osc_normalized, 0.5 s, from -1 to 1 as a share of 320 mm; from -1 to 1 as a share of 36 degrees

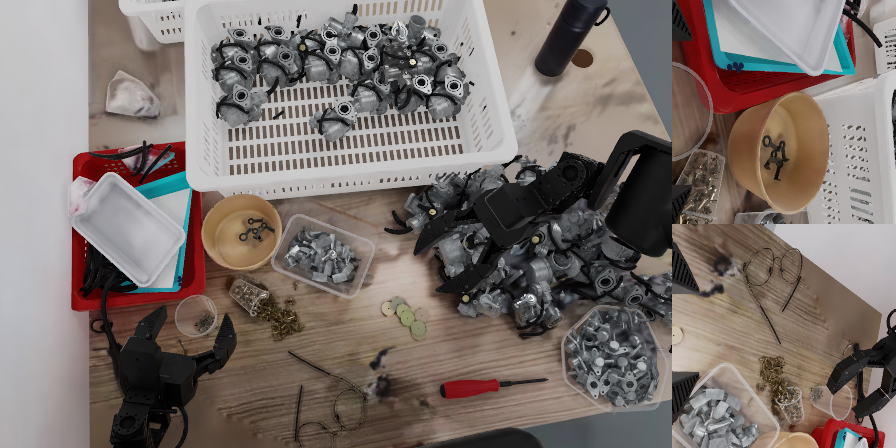R 349 -121 188, -19 67 -72, 96 28 0, 59. L 389 262 66, 77 -27 -57, -34 -94 0, 101. Camera 162 69 999, 33 -7 -94, -21 -98 0

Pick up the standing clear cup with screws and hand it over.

[0.000, 0.000, 0.000, 0.000, 0.000, 0.000, -0.12, -0.001, 0.002, -0.001, -0.002, -0.002, 0.003, -0.14]
